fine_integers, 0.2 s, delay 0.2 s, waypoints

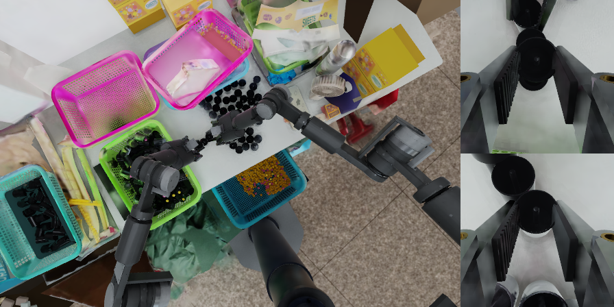R 642 1 33, 14 52 -84, 97 -25 0, 25. L 625 56 79, 6 -36 -93, -99 -17 0, 25. Camera 513 -21 975, 4 -1 -100, -47 -88 0
64195,139,3283,-21517,-16711,-6334,2500,62488,5647,7889,21972,-18483,4128,2498

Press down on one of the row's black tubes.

63976,-21,3111,-21562,-16759,-6265,2127,62817,5539,6992,21854,-18516,4202,2149
